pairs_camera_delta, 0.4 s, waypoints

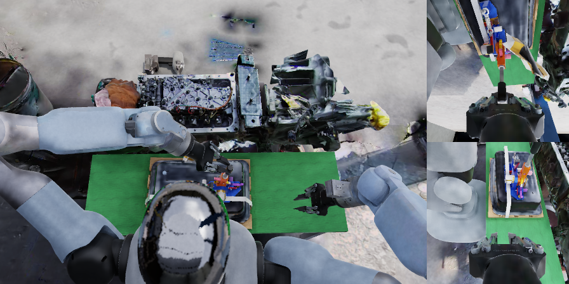R 260 196 1023, -46 30 83, 3 -94 35, 26. L 46 82 985, 69 41 60, 19 -90 40, 20. Camera 1726, 1 -38 -92

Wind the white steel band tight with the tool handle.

R: position x=+0 y=+0 z=+0 rotation rx=+0.0 ry=+0.1 rz=-0.1 grip=+1 | L: position x=-10 y=+0 z=+0 rotation rx=+0.0 ry=+0.5 rz=-0.3 grip=-20
